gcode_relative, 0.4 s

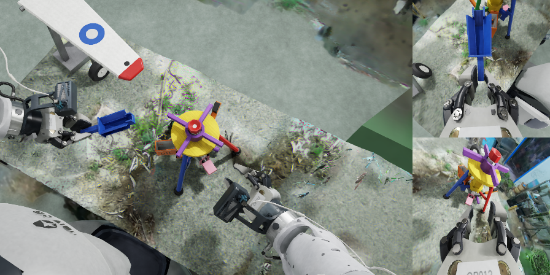R 386 -165 159, 39 85 -35, 86 -20 46, 34. L 317 174 145, 44 -61 -66, -78 -62 6, 12. Camera 176 -213 956, 30 17 -94, 48 -88 0

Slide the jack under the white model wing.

T1 G91 G1 X56.4 Y33.8 Z-19.7 A-1.5 B16.4 C11.9 S33.8
T2 G91 G1 X11.0 Y44.5 Z-1.9 A-19.5 B-9.7 C10.8 S0.0
